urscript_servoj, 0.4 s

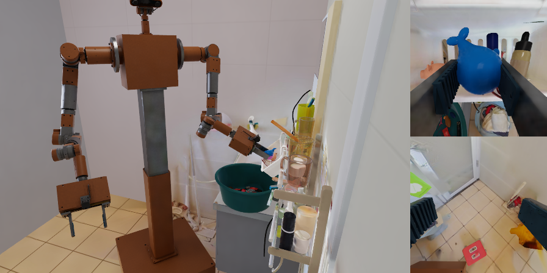R joints 110 -79 -86 -79 15 53 -9, 593 -392 272, 73 -1 -68, 1 -100 2, 88. L joints -107 -100 131 -78 59 93 -80, 604 326 397, 60 65 -46, 72 -69 -4, 37. Torso joints 490. Base. Camera 1354 -354 833, -84 43 -34, 46 89 0
servoj([1.9112, -1.3711, -1.4981, -1.3868, 0.2532, 0.9260, -0.1507]) # right
rq_move(0) # right
servoj([-1.8738, -1.7400, 2.2906, -1.3690, 1.0244, 1.6315, -1.4039]) # left
rq_move(149) # left
set_torso([0.490])
set_base([0.000, 0.000, 0.0000])

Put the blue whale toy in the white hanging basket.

servoj([-1.8877, -1.7188, 2.2692, -1.3230, 1.0036, 1.5843, -1.4329]) # left
rq_move(255) # left
set_base([0.000, 0.000, 0.0006])
